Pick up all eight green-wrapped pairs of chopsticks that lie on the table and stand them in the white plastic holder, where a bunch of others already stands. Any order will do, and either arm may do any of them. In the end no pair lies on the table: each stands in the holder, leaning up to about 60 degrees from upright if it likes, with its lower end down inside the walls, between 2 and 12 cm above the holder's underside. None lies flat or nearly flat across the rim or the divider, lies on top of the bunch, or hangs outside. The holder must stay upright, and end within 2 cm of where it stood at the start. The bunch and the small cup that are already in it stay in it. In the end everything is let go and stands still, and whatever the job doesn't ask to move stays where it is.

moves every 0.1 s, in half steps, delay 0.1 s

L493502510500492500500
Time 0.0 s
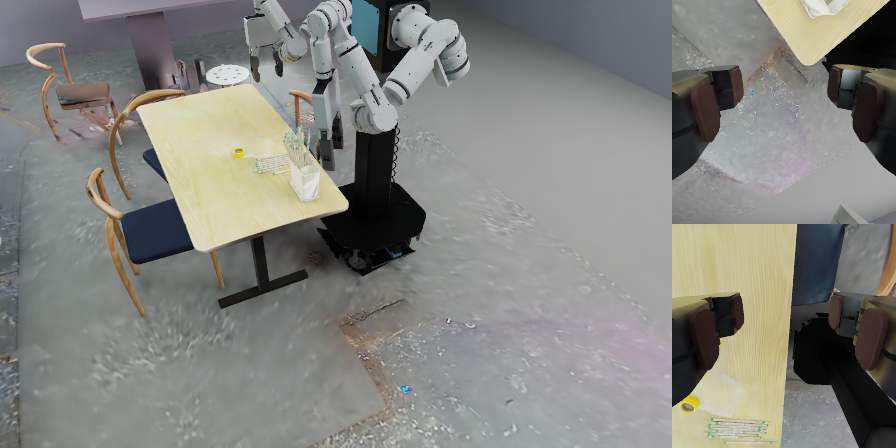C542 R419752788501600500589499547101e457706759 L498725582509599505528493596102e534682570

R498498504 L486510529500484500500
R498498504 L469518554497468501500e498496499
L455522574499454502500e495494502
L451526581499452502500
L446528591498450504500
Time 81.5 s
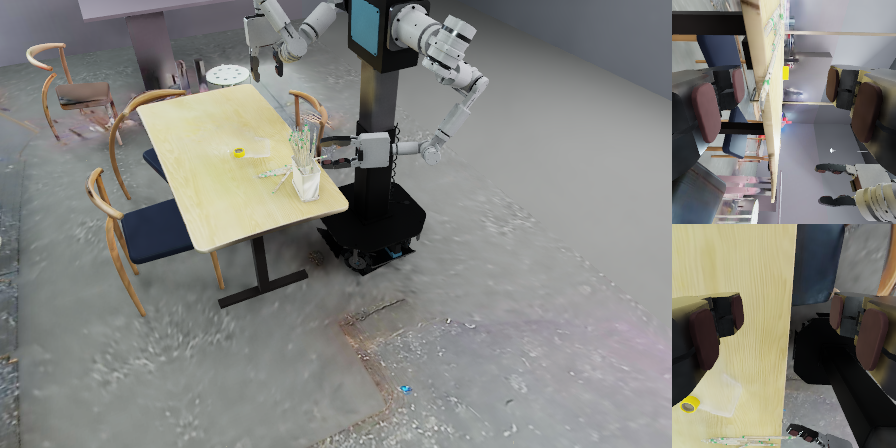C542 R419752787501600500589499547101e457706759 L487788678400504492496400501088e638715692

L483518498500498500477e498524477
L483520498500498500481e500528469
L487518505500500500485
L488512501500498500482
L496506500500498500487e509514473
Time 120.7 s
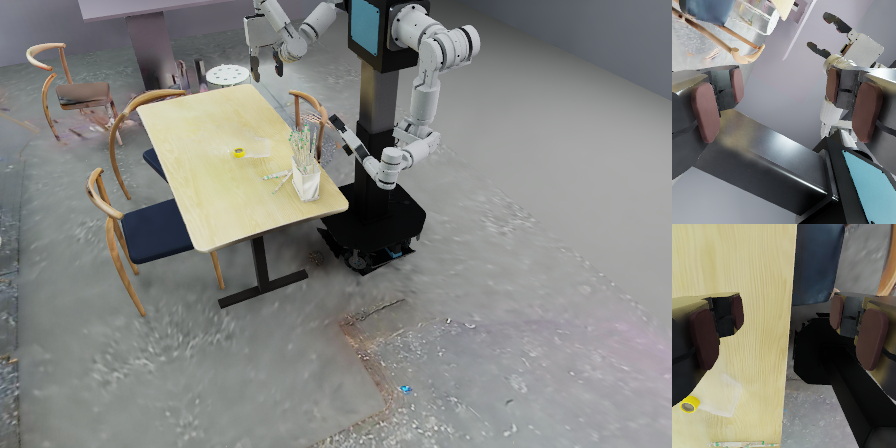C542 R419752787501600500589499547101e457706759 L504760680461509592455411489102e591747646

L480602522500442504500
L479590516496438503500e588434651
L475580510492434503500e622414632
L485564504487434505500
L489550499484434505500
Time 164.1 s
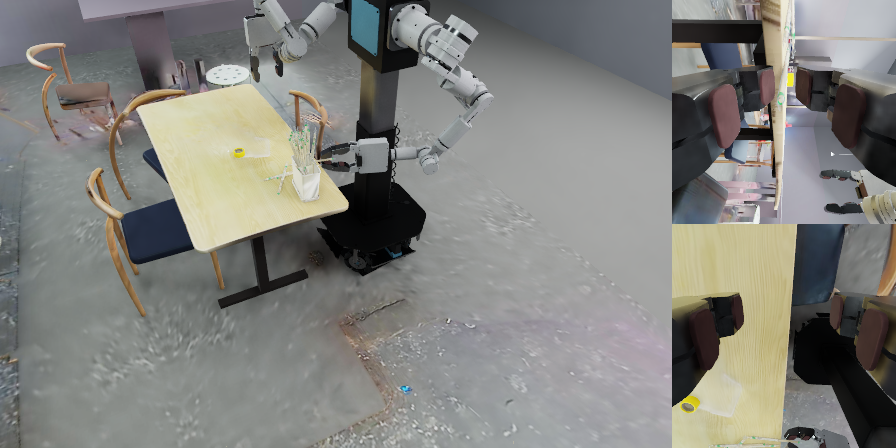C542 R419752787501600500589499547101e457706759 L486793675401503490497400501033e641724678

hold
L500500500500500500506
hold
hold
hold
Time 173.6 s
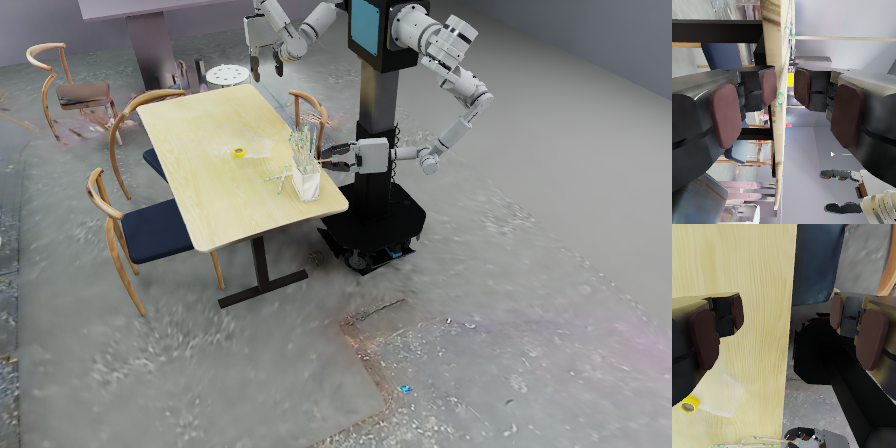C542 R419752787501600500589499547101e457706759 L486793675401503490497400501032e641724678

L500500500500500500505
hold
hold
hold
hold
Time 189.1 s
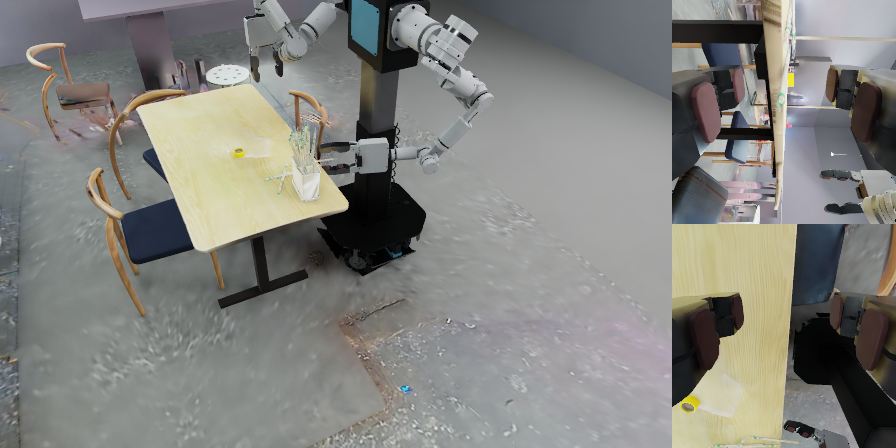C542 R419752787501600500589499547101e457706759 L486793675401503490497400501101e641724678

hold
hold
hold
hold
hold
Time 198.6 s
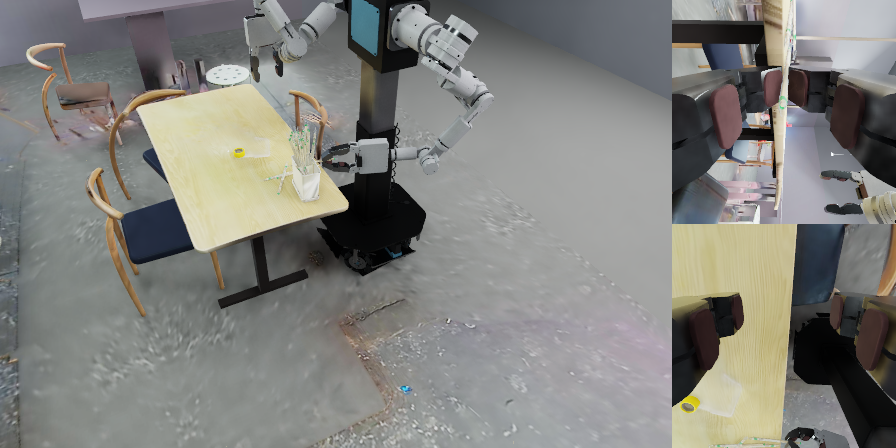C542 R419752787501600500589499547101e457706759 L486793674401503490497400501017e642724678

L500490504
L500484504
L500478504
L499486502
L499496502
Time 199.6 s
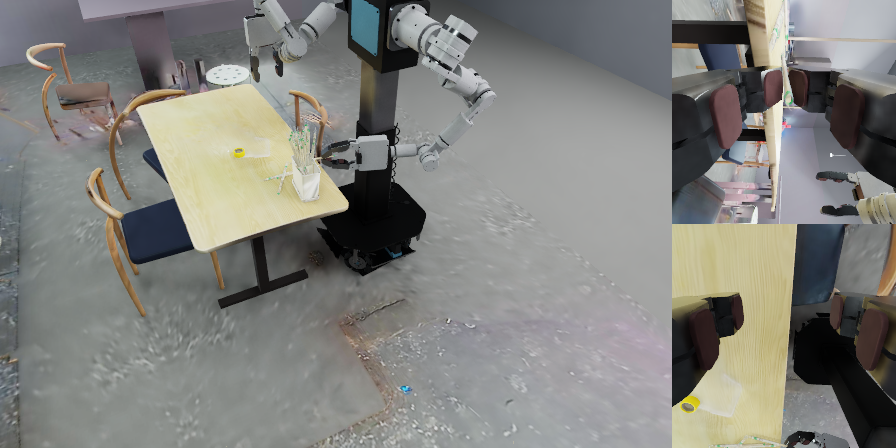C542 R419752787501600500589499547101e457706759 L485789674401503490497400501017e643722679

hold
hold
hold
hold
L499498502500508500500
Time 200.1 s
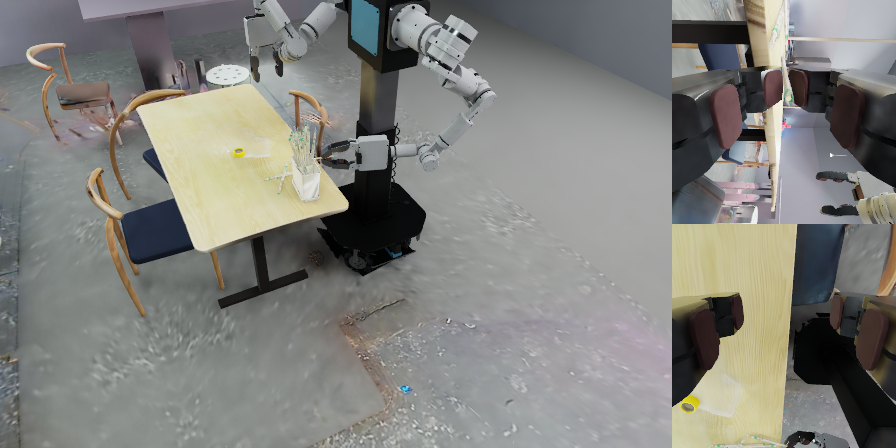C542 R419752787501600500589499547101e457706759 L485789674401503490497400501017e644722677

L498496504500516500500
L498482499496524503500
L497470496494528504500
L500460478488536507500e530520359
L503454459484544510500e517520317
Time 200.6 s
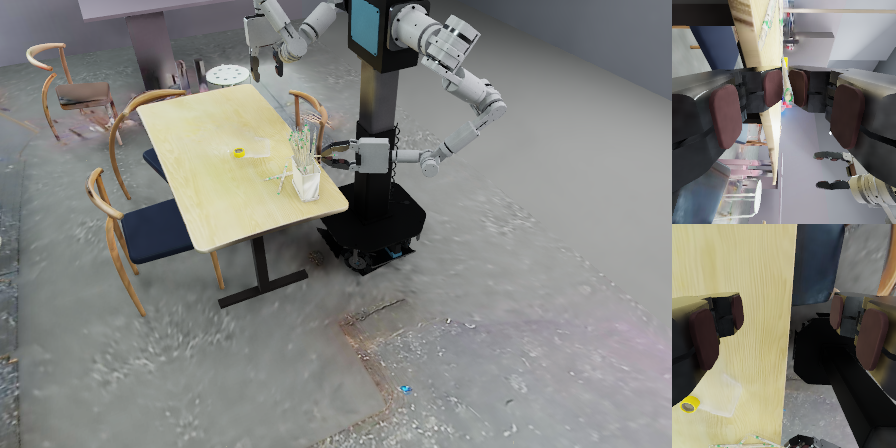C542 R419752787501600500589499547101e457706759 L486785674400502509498400503017e650724657

L503458439486548506500
L507462436487548503500
L509464433491548496500
L509466428495548491500
L511464428495546487500
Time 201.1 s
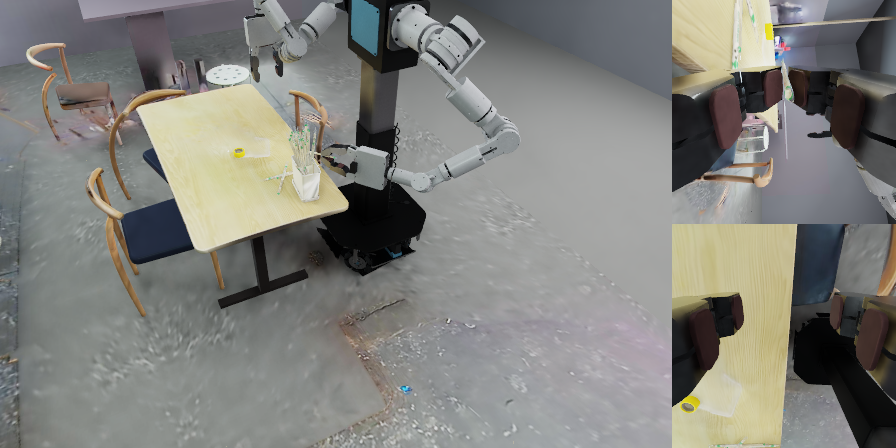C542 R419752787501600500589499547101e457706759 L487775659414503550502400509017e645721602

L510466425495544482500
L512464426494544481500
L510462425493542479500e399422392
L510456425493540479500e399436419
L508450426492540480500
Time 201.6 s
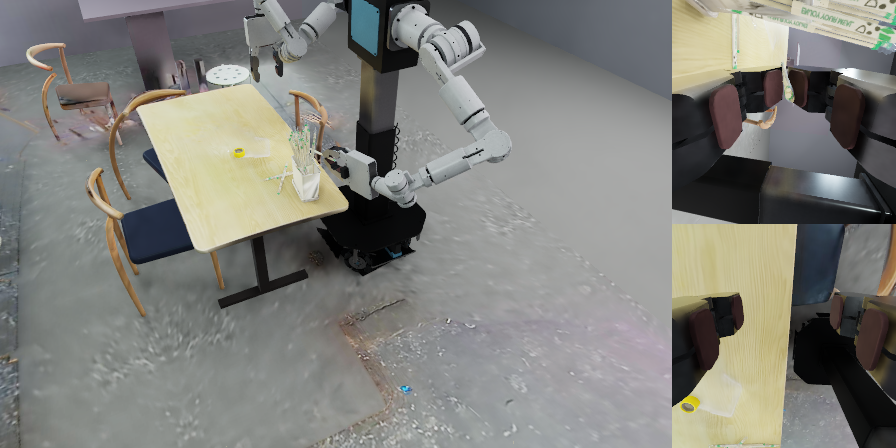C542 R419752787501600500589499547101e457706759 L491765641442518580487402513017e620701563

L506444425488540483500
L502436428487540487500
L501428431487538491500
L500422433487538496500
L502416438484536501500
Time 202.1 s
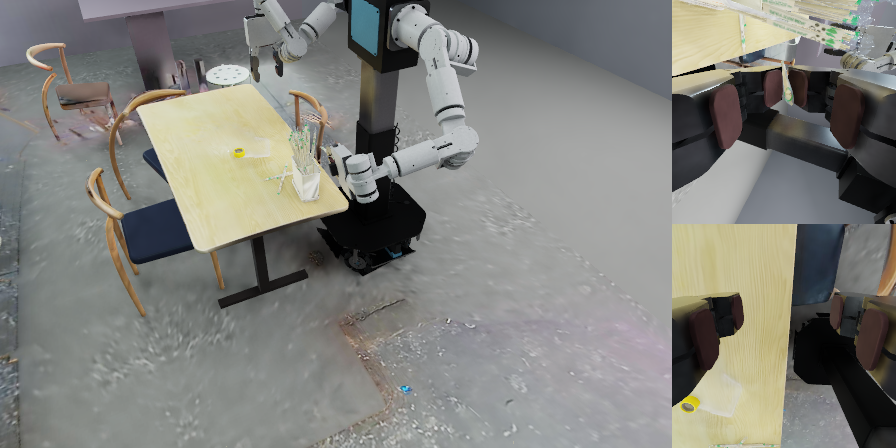C542 R419752787501600500589499547101e457706759 L496750622479533592480406529017e591691552

L499410444481534506500
L500410446481530511500
L497406452479528514500
L497406456475524519500
L494404459472520520500
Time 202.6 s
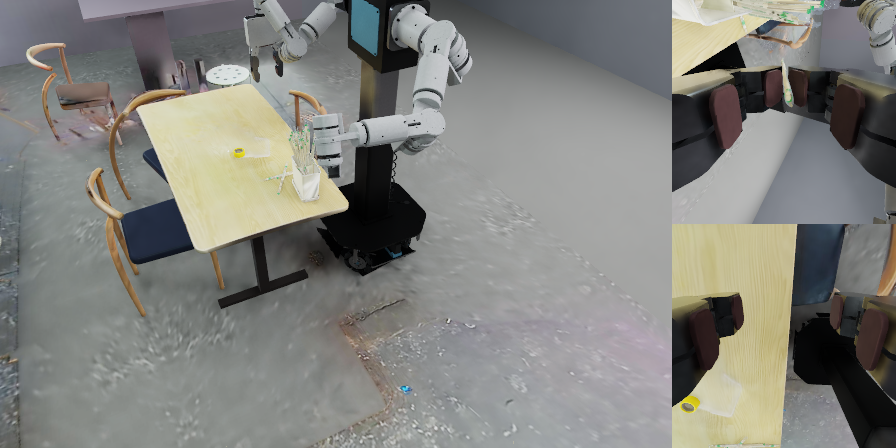C542 R419752787501600500589499547101e457706759 L498728608503549587496413549017e566676551

L489408463465506512500
L482412469459496506500e506442492
L485438472462484497500e506462496
L478458485466472488500
L481476488472464480500
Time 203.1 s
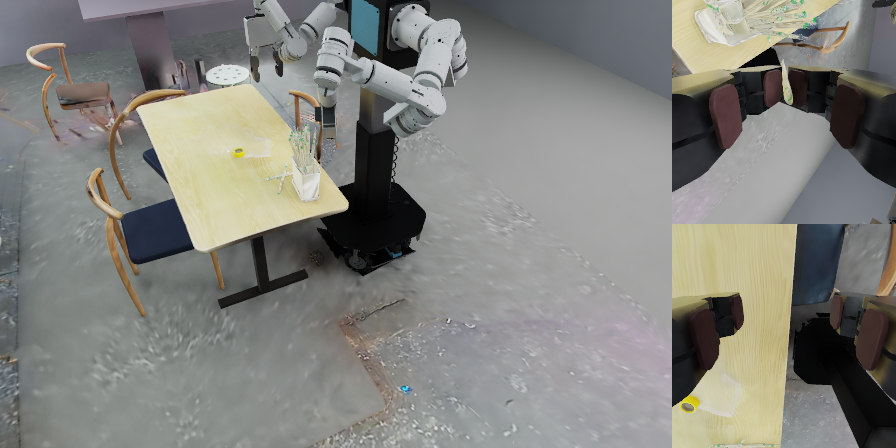C542 R419752787501600500589499547101e457706759 L495708600500574567496433574017e563660550

L482488491478462478500
L486498493480462477500e479504507
L487504496483462476500e465516512
L480508504486462478500
L484512501487460476500
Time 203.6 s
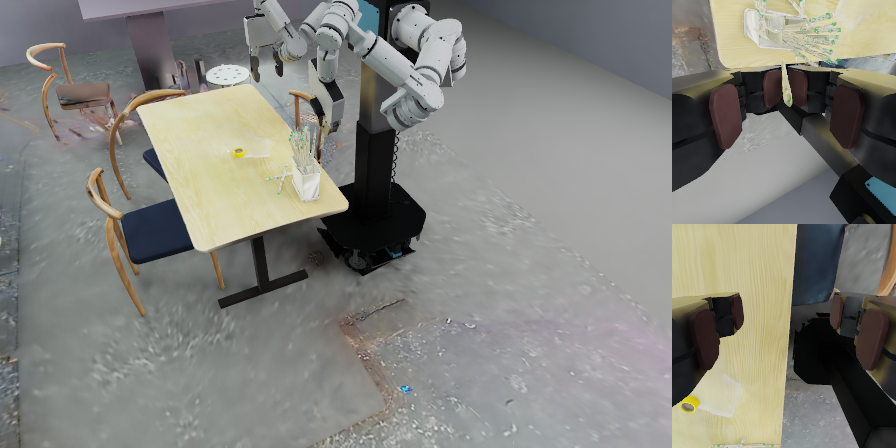C542 R419752787501600500589499547101e457706759 L490706598496586550454454576017e561656551

L487516500487460476500e467510513
L487520500487460476500e458522517
L486524506488462479500
L488528505488464479500
L493526505492476485500e468528515
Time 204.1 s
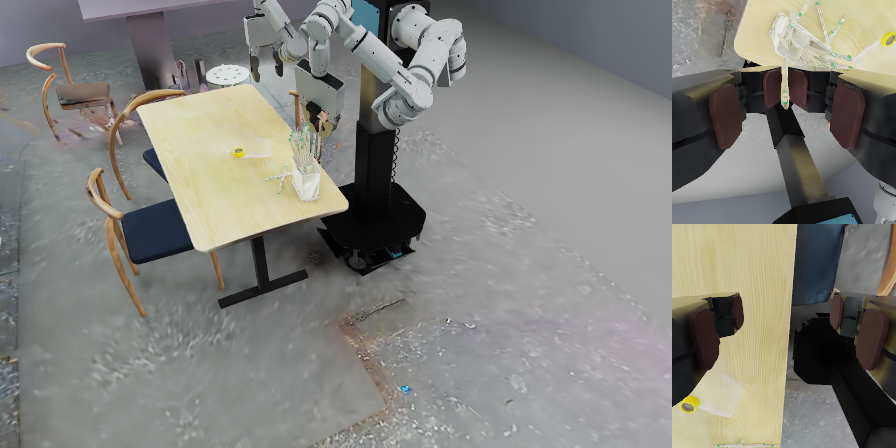C542 R419752787501600500589499547101e457706759 L487712598499592539420476555017e554658553

L495524506495486491500e469542518
L494514508499494497500
L500506504
hold
hold
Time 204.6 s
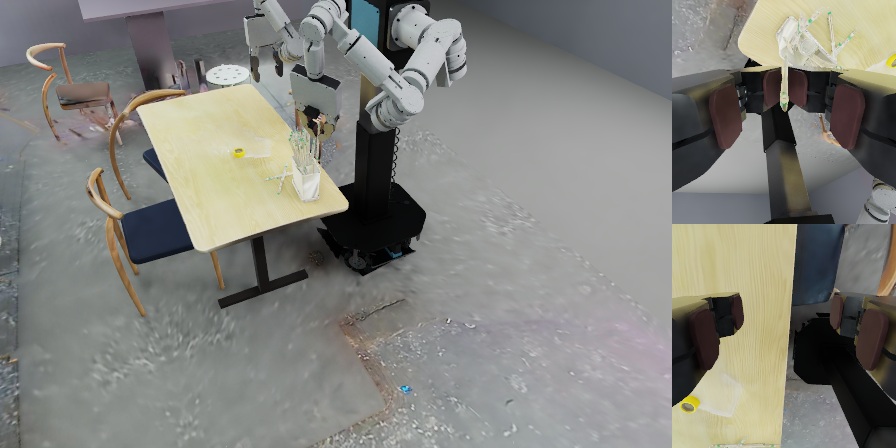C542 R419752787501600500589499547101e457706759 L486715599501593536414483547017e549662556

hold
L503504499505500503500
L504508500511500505500
L504524504511498505500
L505538509511498505500e518560500
L503548513506500501500e507562508
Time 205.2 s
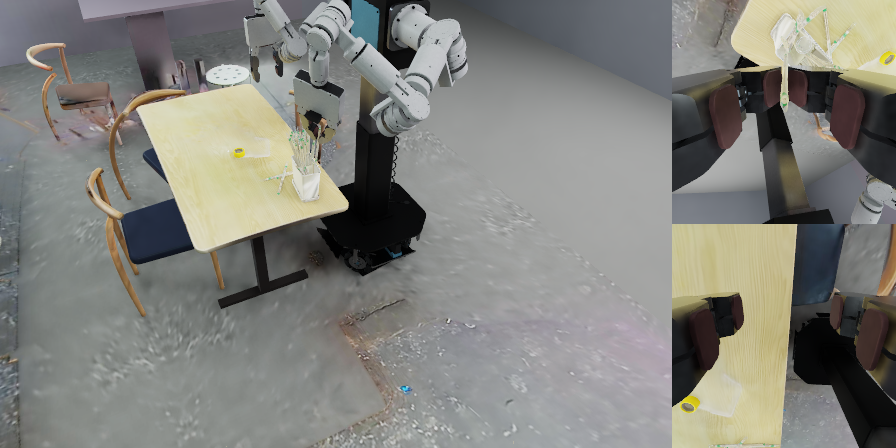C542 R419752787501600500589499547101e457706759 L486717599498591541414478545017e553666554

L497550519
L497552521
L497554519
L497554519
L497554519
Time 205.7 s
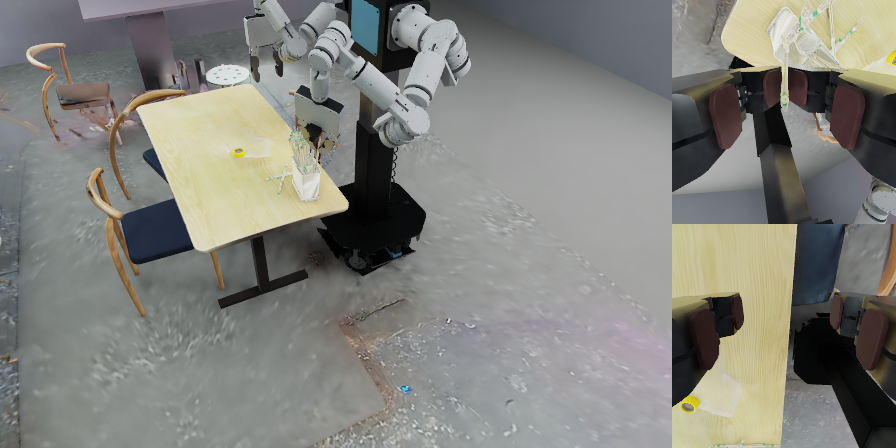C542 R419752787501600500589499547101e457706759 L485732603497590544414476545017e556679556

L497550519
L498546517
L500536513
L501528512
L499516506
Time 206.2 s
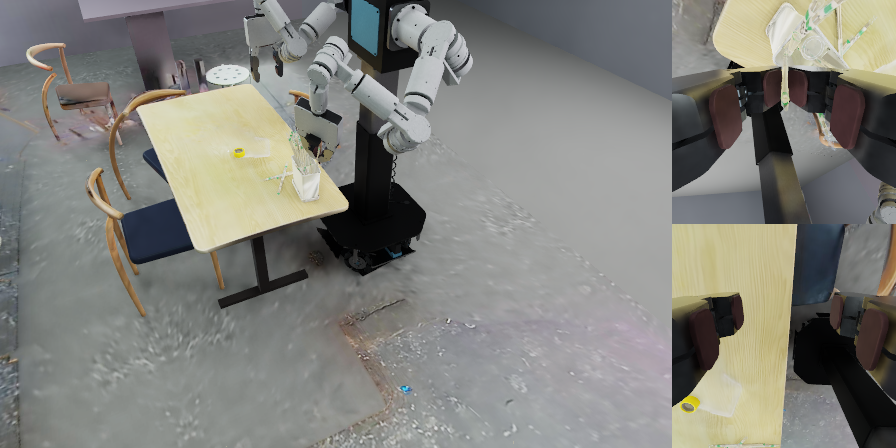C542 R419752787501600500589499547101e457706759 L484743607497590544414476545017e557686557

L501506503
hold
hold
hold
L500500500500500500510
L500498500500500500510
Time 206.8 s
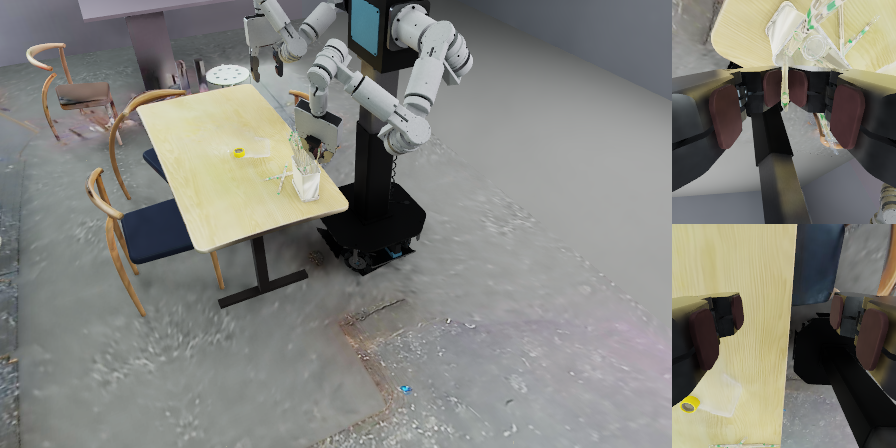C542 R419752787501600500589499547101e457706759 L484744608497590544414476545021e557687557

L500498500500500500508
L498498499500500500511
L501482494
L503466490500500500506
L504440484
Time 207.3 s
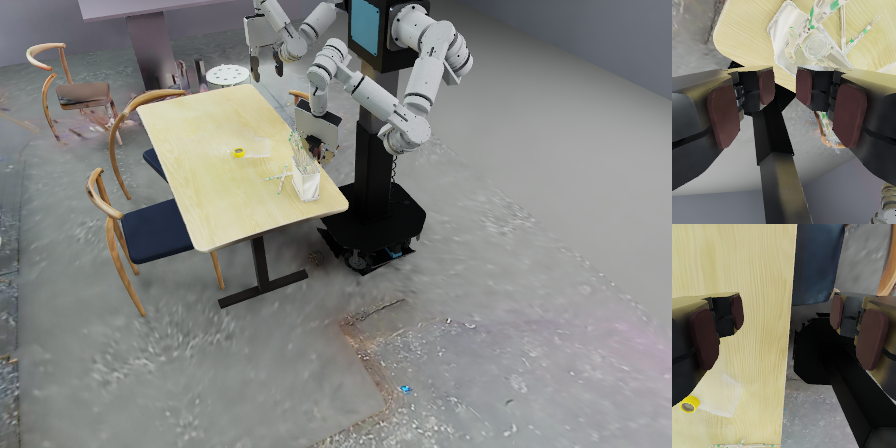C542 R419752787501600500589499547101e457706759 L485743607498590544414476545033e556685557

L503424479
L478418471492496498524
L457418465487496496524
L425446458476510499540
L403478448466524506540
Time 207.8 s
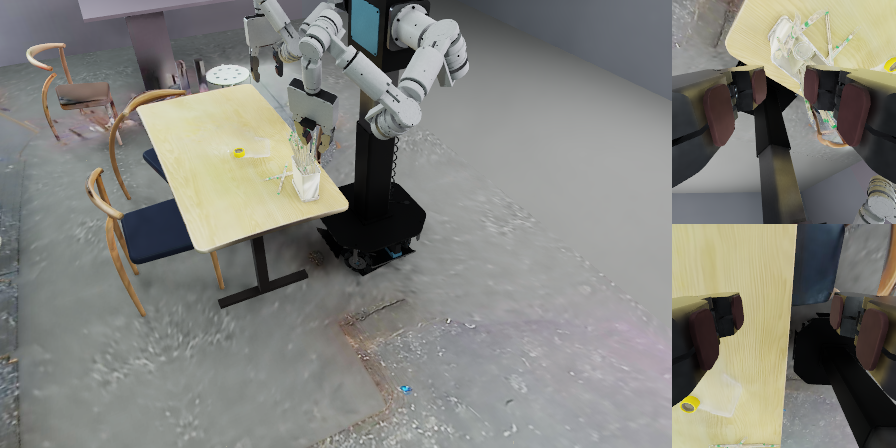C542 R419752787501600500589499547101e457706759 L479725600500593537413481546062e547671559

L405504453467538513529e408470564
L413522455470548516514e432500556
L418548473473550514500
L424568478474548512500
L434590494478538505500
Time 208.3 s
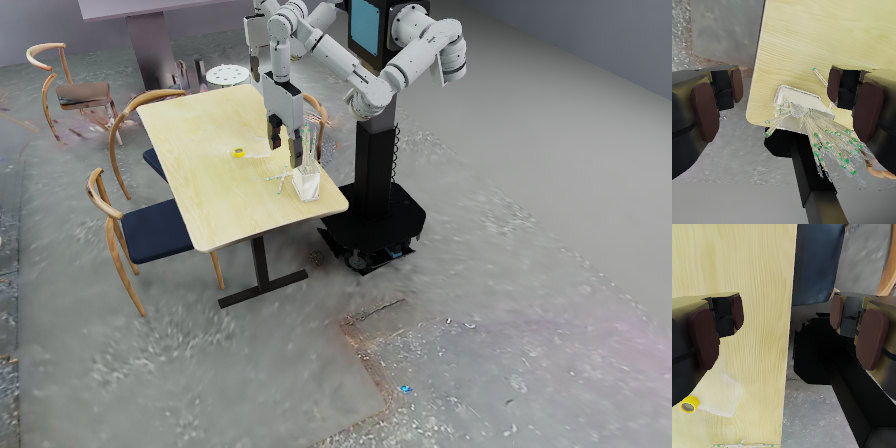C542 R419752787501600500589499547101e457706759 L455729588496599509441490580102e527665572

L442604509479528498500e456554557
L456612521481528493500e453560568
L468618529483532489500
L485612522482544487500
L499604515486554484500
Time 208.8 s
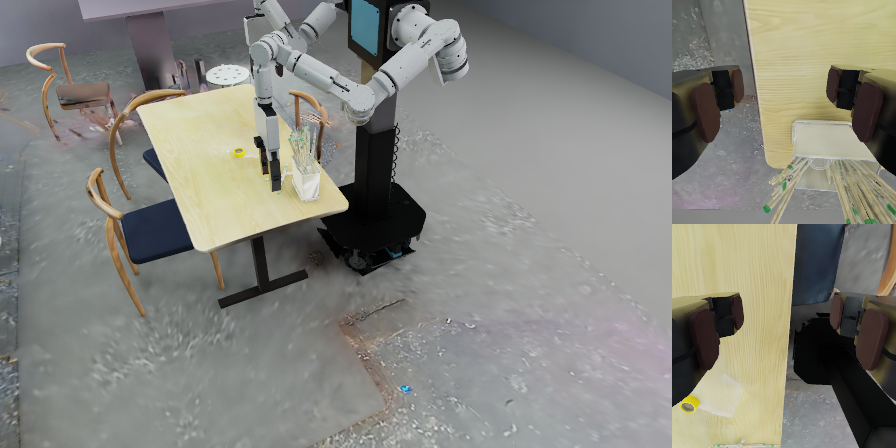C542 R419752787501600500589499547101e457706759 L442757590499600491470508595102e518676584

L509584509489554486500e489550541
L513568504490550488500e497558534
L510550512497534492500
L509534509498520495500
L505516503498508499500e502520510
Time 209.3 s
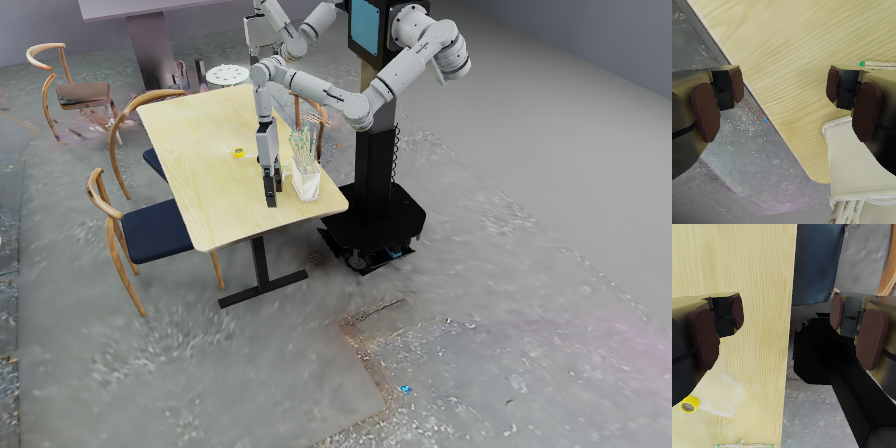C542 R419752787501600500589499547101e457706759 L445777592505598482512517598102e516687592

L502504501e500516509
hold
hold
hold
hold
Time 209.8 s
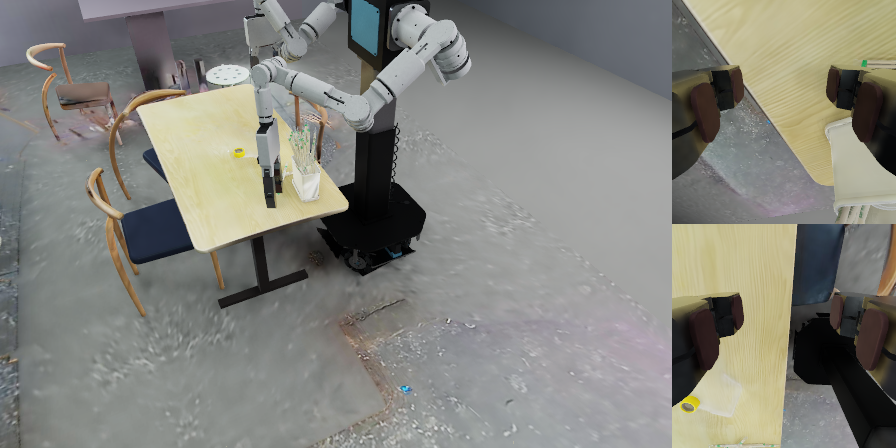C542 R419752787501600500589499547101e457706759 L444777592504598481514518597102e516689593

L491512505
L483522507
L485530508
L488536505e494520530
L496530504e496524527
L500524509
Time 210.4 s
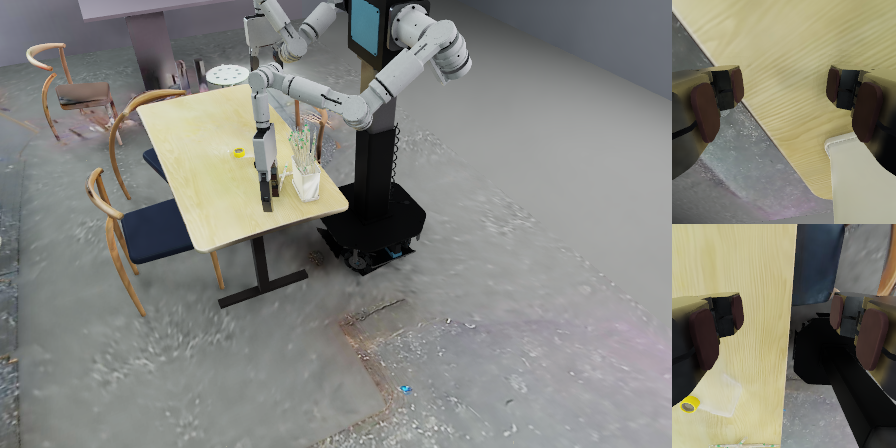C542 R419752787501600500589499547101e457706759 L441783593504598481514518597102e515691597

L500514504
L502510501
L502506505
L501504512
L502500519e497512519
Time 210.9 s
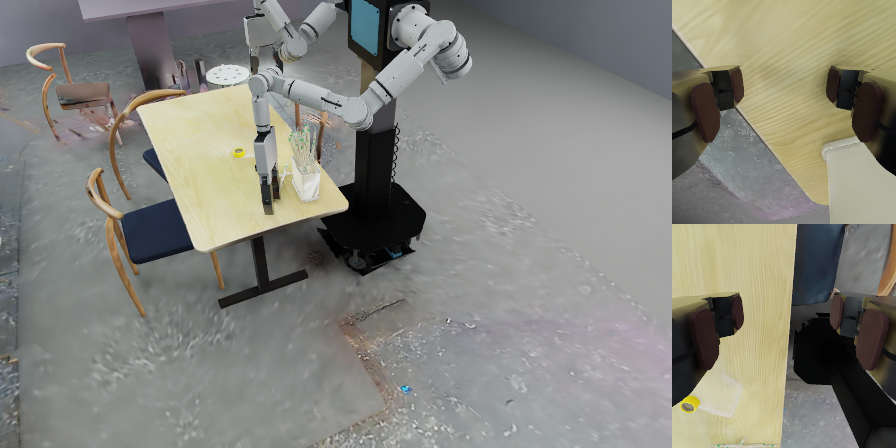C542 R419752787501600500589499547101e457706759 L441787594504598481514518597102e515693599

L503498526e497514521
L506502534
L504500533
L504500529
L502500523
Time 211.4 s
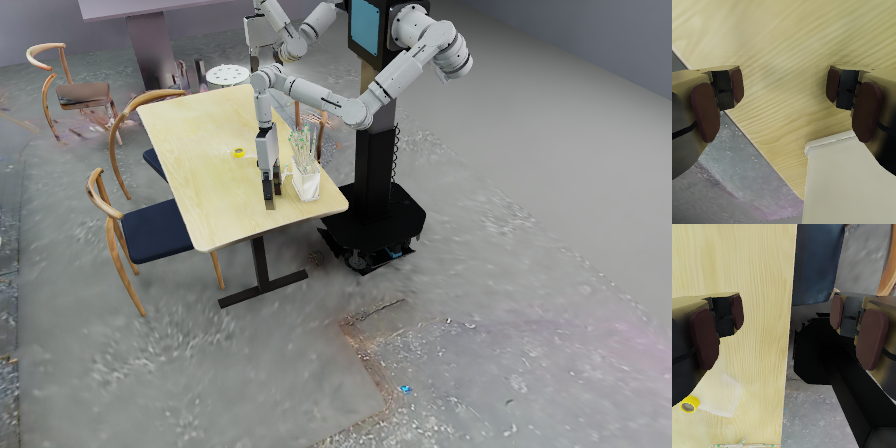C542 R419752787501600500589499547101e457706759 L442787601504598481515518597102e515696602

L501500512
L500498504
L500476500
L499454497
L500452496
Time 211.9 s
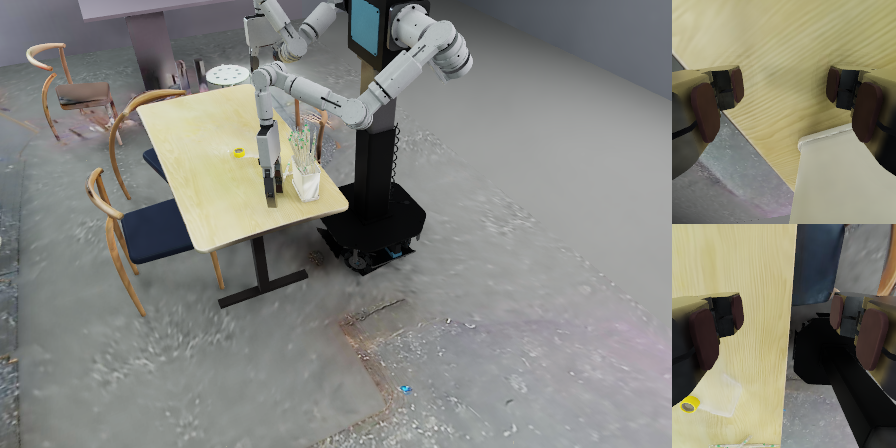C542 R419752787501600500589499547101e457706759 L443785603505598481515518597102e515696603

L497452492
L496472494
L496492498
hold
hold
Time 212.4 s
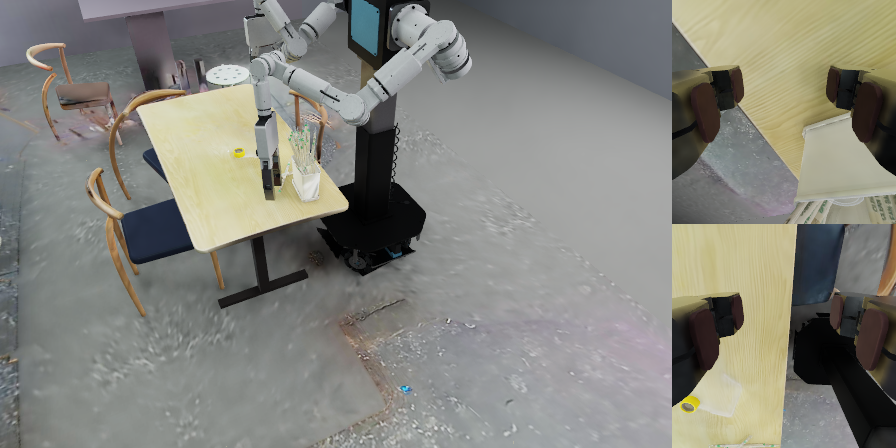C542 R419752787501600500589499547101e457706759 L442776602504598481514518597102e513692602

hold
L500512491
L497526483
L500536482
L500542487
L501534494
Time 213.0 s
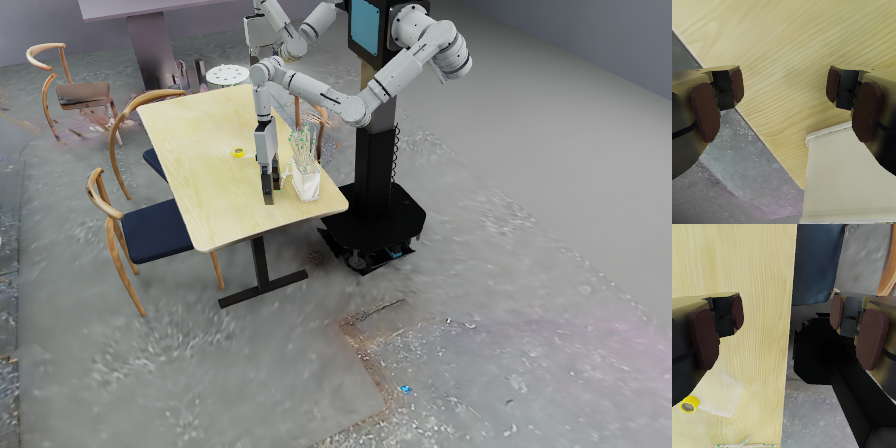C542 R419752787501600500589499547101e457706759 L441781600503598482514518597102e514693602

L501524498
L500516500
L503512499
L502506505
L502504510
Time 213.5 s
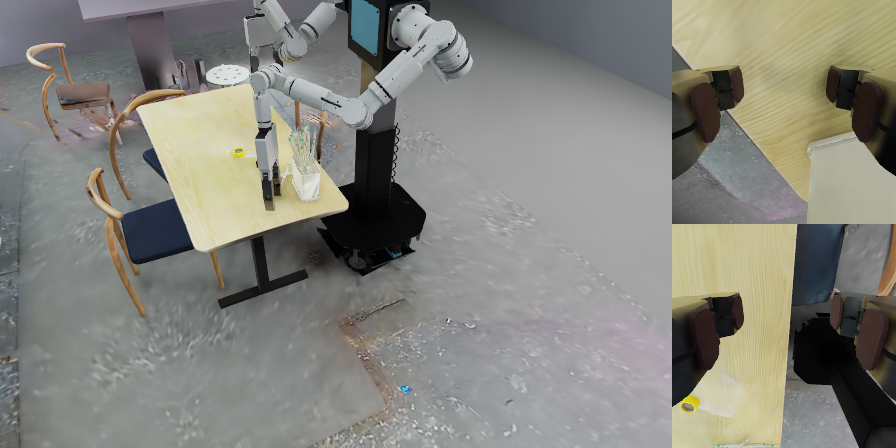C542 R419752787501600500589499547101e457706759 L441786599504598482514518597102e515695602

L503502517
L504500524
L503500526
L502500523
L501500512
